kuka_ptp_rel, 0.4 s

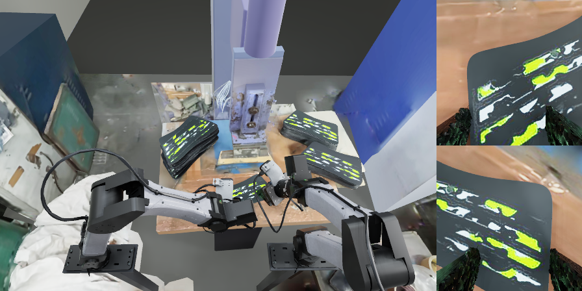R joints 9 64 19 -18 -21 -25, 218 -217 17, 38 41 -83, 64 -76 -8, 59. L joints -80 116 72 -31 -36 -73, 168 -73 17, 61 -10 -79, -6 -99 8, 62. Camera -176 -43 853, 57 -1 -82, -1 -100 0

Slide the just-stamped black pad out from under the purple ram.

R: PTP_REL {A1 2.05, A2 -4.97, A3 -1.58, A4 -5.34, A5 -1.69, A6 -2.78}
R: GRIP(59.1)
L: PTP_REL {A1 -5.55, A2 1.13, A3 2.41, A4 -6.96, A5 -1.54, A6 -11.71}
L: GRIP(61.1)
